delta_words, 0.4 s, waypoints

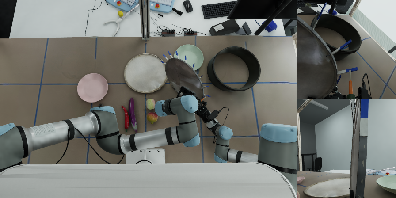R 293 1264 323, -62 -10 78, 77 11 63, 11. L 276 1068 255, 73 64 25, 62 -46 -63, 15. Camera 1363, -1 97 25, 100 1 0

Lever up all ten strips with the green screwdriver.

R close 11 L left 13 down 8 near 3 tipaway 1 cw 1 close 15
